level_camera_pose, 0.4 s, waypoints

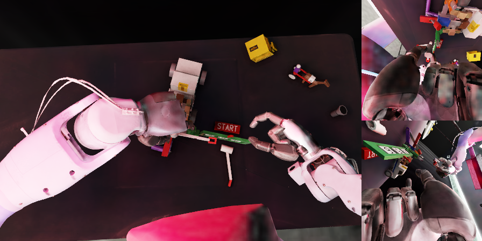R 189 810 137, -93 36 10, -18 -19 -96, 26, tips -51 -71 199, -47 -105 198, -28 -75 101, -8 -76 93, 11 -84 84. L -18 721 123, 7 100 -1, 80 -5 60, 17, tips -45 82 193, -44 108 192, -28 79 97, -7 80 91, 12 87 82. Camera 946, 0 98 20, 100 0 0
R547702284407536510482481404026t500500500i500500500m500500500r500500500l500500500 L496680281507600499580495560017t500500500i500500500m500500500r500500500l500500500

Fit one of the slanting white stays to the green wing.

R552709281412545514482497402028 L503683285503600500584498554000
